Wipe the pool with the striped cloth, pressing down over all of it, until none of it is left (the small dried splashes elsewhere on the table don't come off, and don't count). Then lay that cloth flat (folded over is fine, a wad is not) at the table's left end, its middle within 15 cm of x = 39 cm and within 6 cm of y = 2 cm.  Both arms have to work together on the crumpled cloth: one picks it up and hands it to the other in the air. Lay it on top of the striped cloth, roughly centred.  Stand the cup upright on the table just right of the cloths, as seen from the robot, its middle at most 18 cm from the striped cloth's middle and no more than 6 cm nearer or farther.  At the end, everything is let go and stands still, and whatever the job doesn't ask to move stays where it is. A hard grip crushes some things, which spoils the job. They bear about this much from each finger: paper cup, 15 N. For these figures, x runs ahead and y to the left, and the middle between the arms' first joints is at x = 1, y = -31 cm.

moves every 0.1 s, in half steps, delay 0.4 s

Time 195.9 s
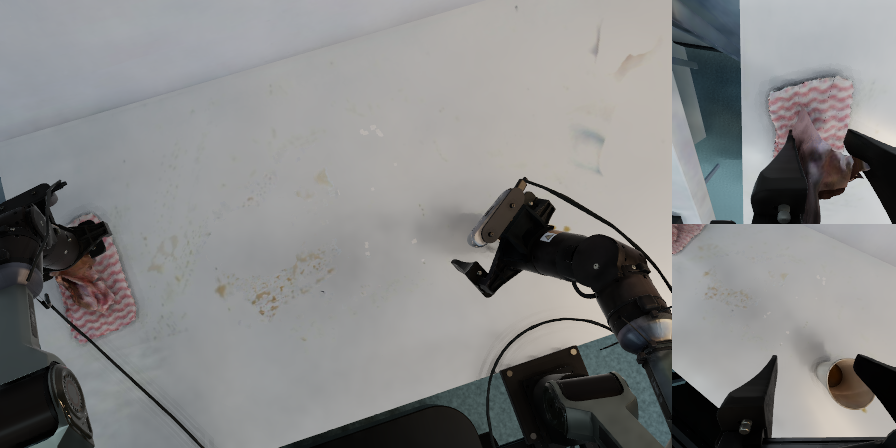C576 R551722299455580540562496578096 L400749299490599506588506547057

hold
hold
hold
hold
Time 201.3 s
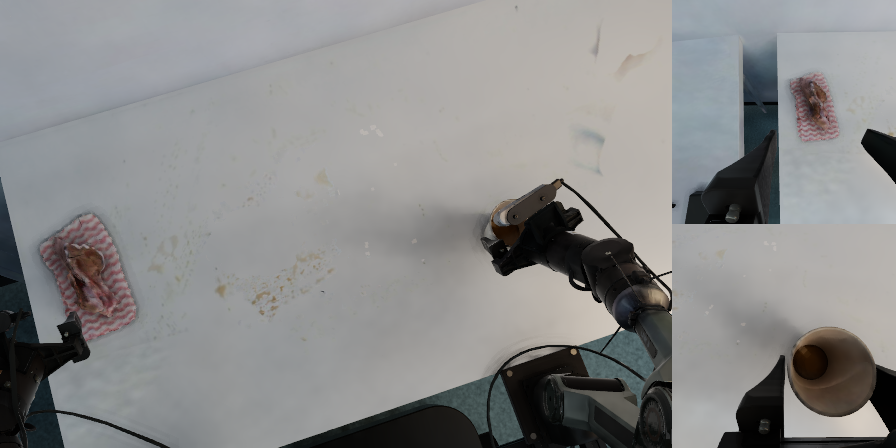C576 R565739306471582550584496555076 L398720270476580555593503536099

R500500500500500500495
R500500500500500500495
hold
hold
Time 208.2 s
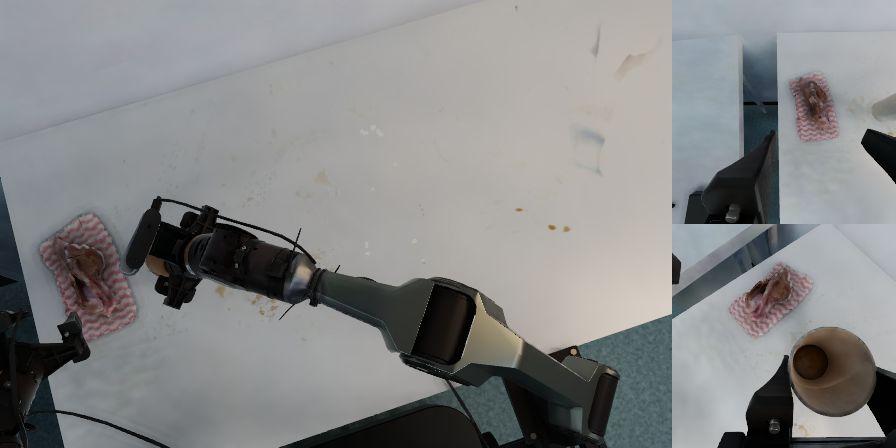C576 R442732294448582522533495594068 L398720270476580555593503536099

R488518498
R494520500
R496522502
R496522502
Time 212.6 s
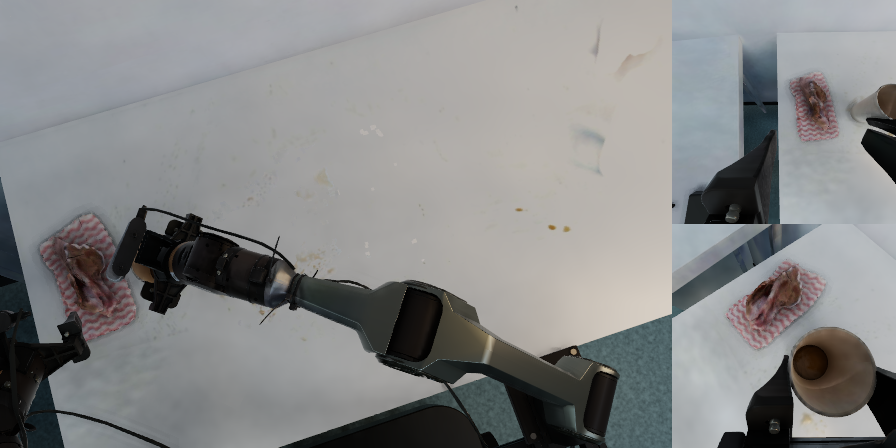C576 R436741293448583521532496595074 L398720270476580555593503536099

R487462505504500509500
R489466505504500509500
R502456499503502507500
R517444493
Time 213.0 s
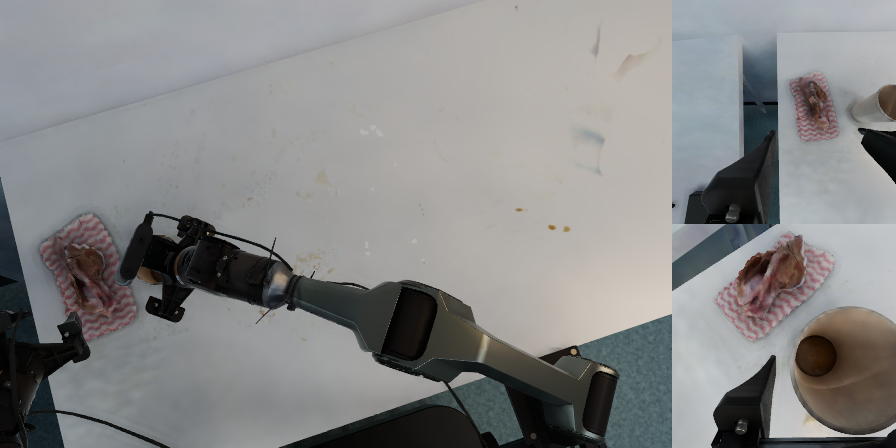C576 R438745292451585520532496595099 L398720270476580555593503536099

R536428488
R550418484
R552416483
R552422483
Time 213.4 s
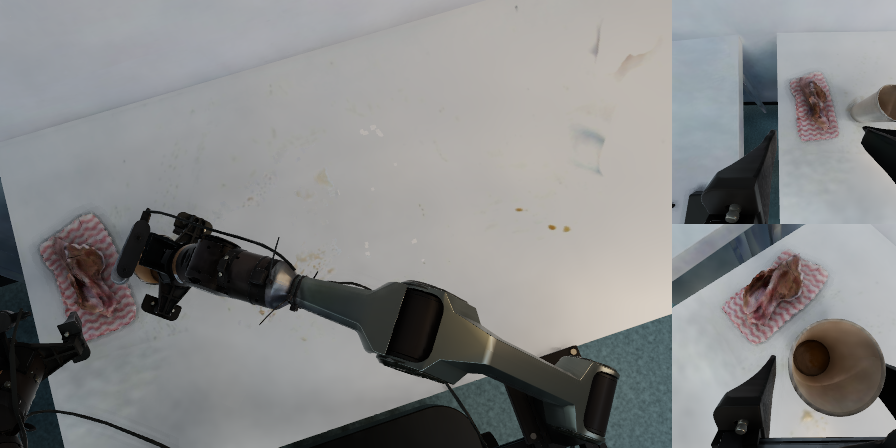C576 R437740292449583522532495595099 L398720270476580555593503536099

R544444486
R538464487498500494500
R525488492498500494500
R517502495498500494500
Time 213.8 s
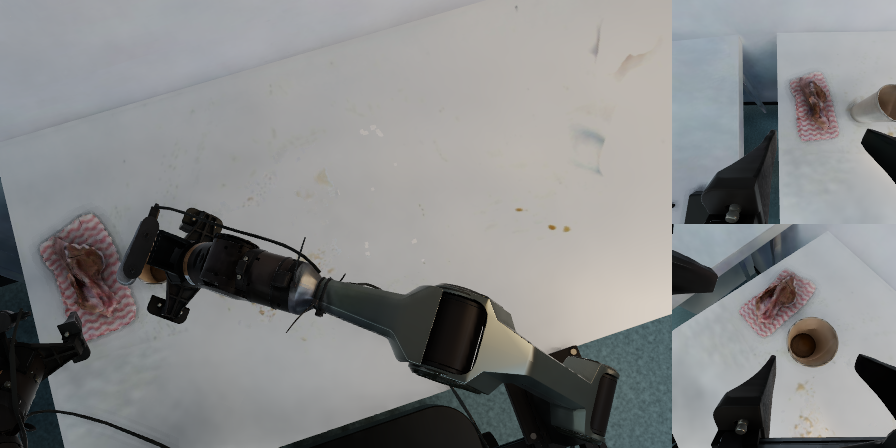C576 R443725290446581523533495594099 L398720270476580555593503536099

R510510498498500494500
R507510497498500494500
R507510497
R506508498
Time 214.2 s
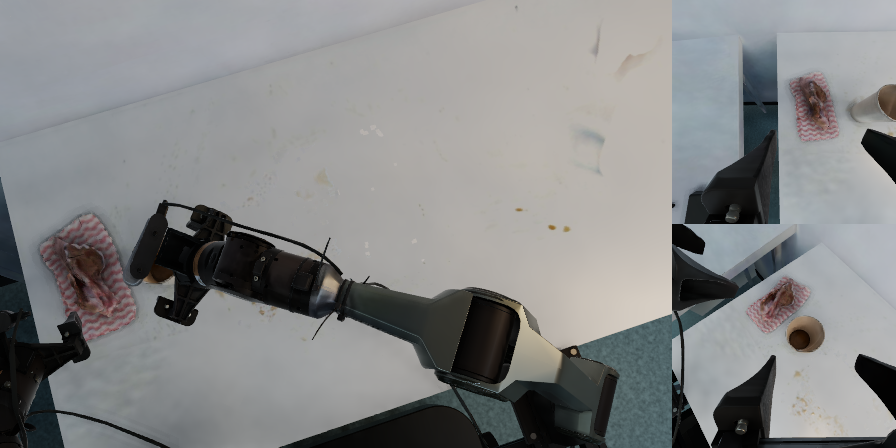C576 R448717289446581523533495594099 L398720270476580555593503536099

R504508498
R504506498
R502504499
R500504500
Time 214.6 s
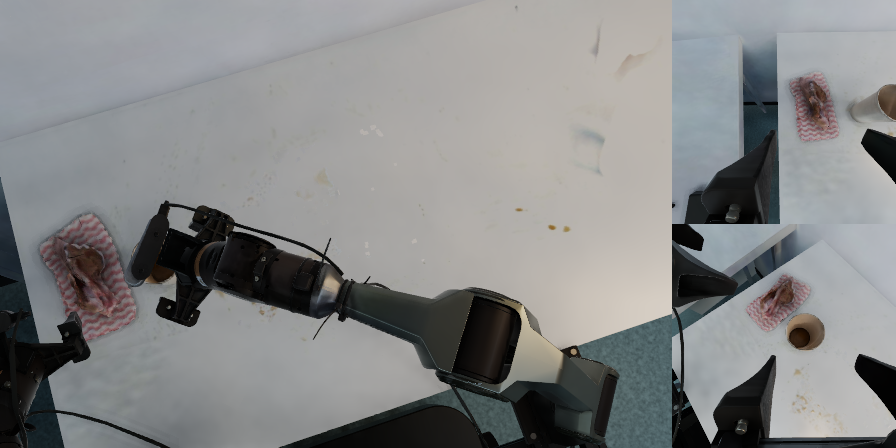C576 R448717289447582523533495594099 L398720270476580555593503536099

hold
hold
hold
hold
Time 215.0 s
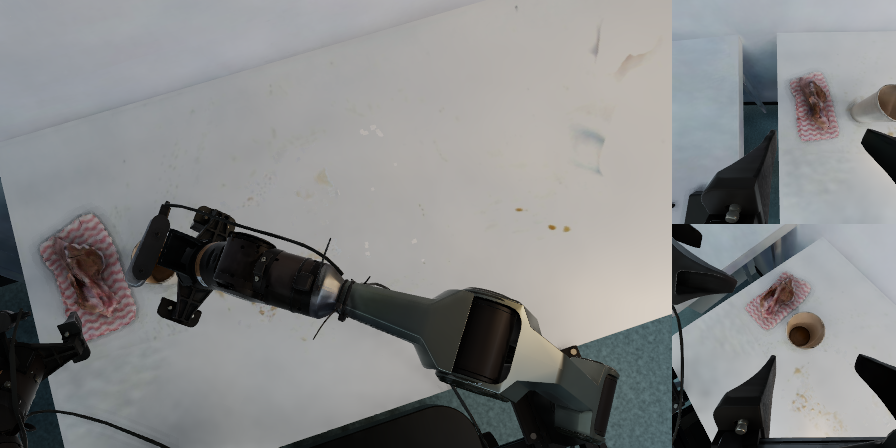C576 R449718288448582522533495594099 L398720270476580555593503536099

hold
hold
hold
hold
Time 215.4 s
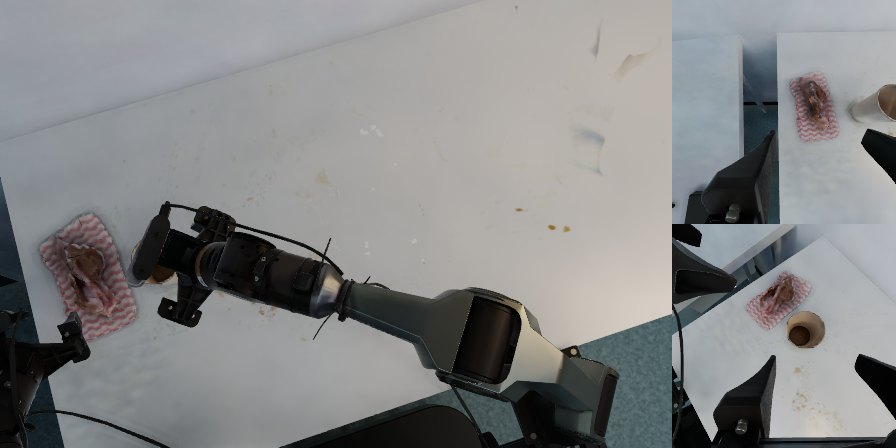C576 R449718288448582522533495594099 L398720270476580555593503536099

hold
hold
hold
hold
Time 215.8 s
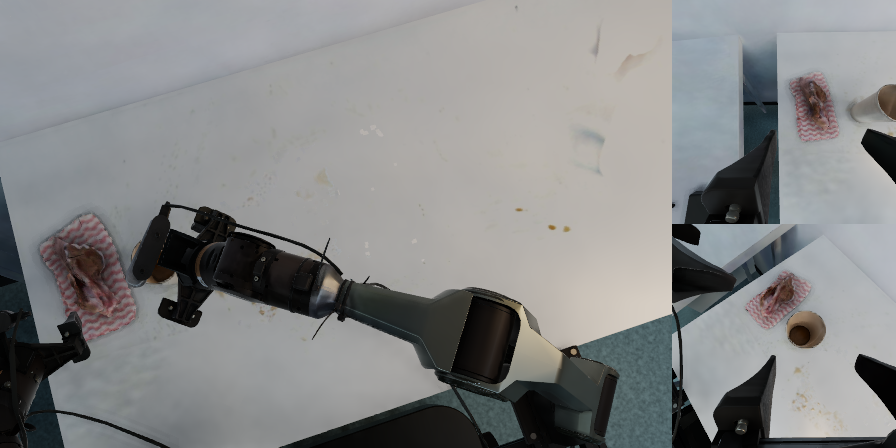C576 R449718288448582522533495594099 L398720270476580555593503536099

done
